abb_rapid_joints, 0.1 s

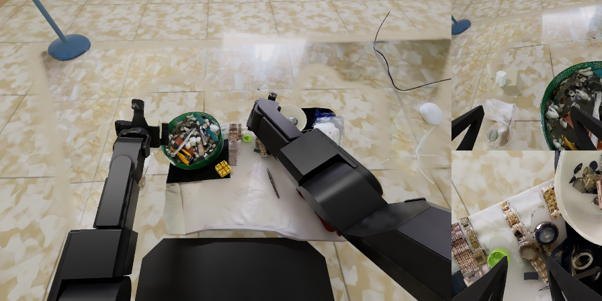R joints -37 -3 33 -44 -31 -45 56, 650 -109 57, 24 -8 -97, -37 -93 -1, 44. L joints 6 -8 1 85 -1 0 -35, 609 272 146, 83 10 -55, 2 -99 -15, 99. Torso joints 210. Base. Camera 217 23 666, 50 0 -87, -1 -100 0
T_ROB_R: MoveAbsJ [-36.6,-2.9,32.6,-43.6,-31.1,-44.5,56.4], vmax, fine, tool0;
T_ROB_R: g_MoveTo 43.7;
T_ROB_L: MoveAbsJ [6.2,-7.7,0.7,85.2,-0.9,-0.3,-35.1], vmax, fine, tool0;
T_ROB_L: g_MoveTo 99.2;
Set_torso [210.1];
Set_base [0.0,0.0,0.0];

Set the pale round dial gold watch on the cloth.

T_ROB_R: MoveAbsJ [-36.3,-2.9,32.6,-43.2,-31.2,-44.5,56.4], vmax, fine, tool0;
T_ROB_R: g_MoveTo 44.4;
